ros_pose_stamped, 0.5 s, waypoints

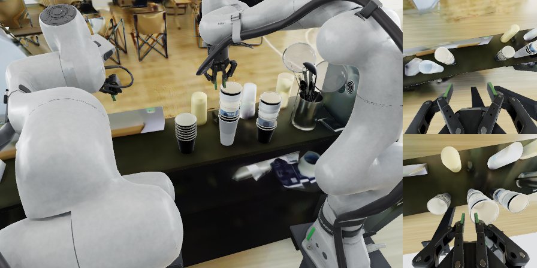R 541 -59 619, 0 -9 -100, 0 -100 9, 29. L 349 360 718, 48 -1 -88, -1 -100 0, 91. Camera -462 205 1209, 76 -15 -63, -18 -98 1
right_pose: {position: {x: 0.5412, y: -0.0591, z: 0.6190}, orientation: {x: 0.999, y: -0.002, z: -0.002, w: 0.047}}
right_gripper: {position: 0.0289}
left_pose: {position: {x: 0.3486, y: 0.3601, z: 0.7176}, orientation: {x: 0.968, y: -0.006, z: 0.250, w: 0.003}}
left_gripper: {position: 0.0906}

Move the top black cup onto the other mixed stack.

right_pose: {position: {x: 0.5403, y: -0.0642, z: 0.6088}, orientation: {x: 0.999, y: -0.004, z: -0.001, w: 0.047}}
right_gripper: {position: 0.0294}
